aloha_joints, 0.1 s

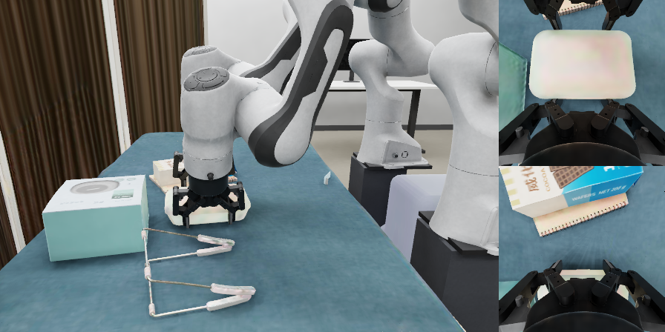R joints 58 43 -29 -101 18 135 59, 558 79 34, 3 -13 -99, -99 -16 0, 85. L joints 31 30 -29 -130 -21 156 61, 535 220 15, 5 -38 -93, -99 -16 1, 81. Camera 467 909 360, -2 -95 -31, -100 2 0
[0.544, 0.522, -0.500, -2.269, -0.363, 2.727, 1.068, 0.95, 1.017, 0.757, -0.500, -1.757, 0.307, 2.362, 1.027, 1.00]

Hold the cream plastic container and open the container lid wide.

[0.541, 0.520, -0.500, -2.270, -0.366, 2.727, 1.066, 0.95, 1.012, 0.751, -0.495, -1.760, 0.317, 2.367, 1.019, 1.00]
